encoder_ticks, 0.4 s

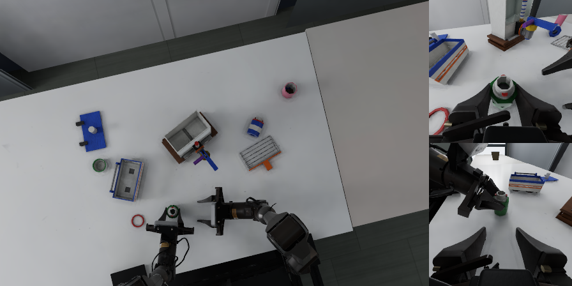R joints 32 109 -27 -56 -55 11, 221 -8 46, 17 86 -48, 98 -20 -1, 61. L joints -71 105 -17 -56 -57 4, 243 94 42, 82 -24 -51, -30 -95 -4, 45. Camera 237 -64 1499, 15 -3 -99, -22 -98 0
2414,3291,1745,1410,1421,2177,61,1241,3245,1851,1416,1404,2089,45

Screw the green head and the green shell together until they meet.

2415,3293,1743,1410,1421,2180,62,1242,3252,1862,1423,1398,2042,36
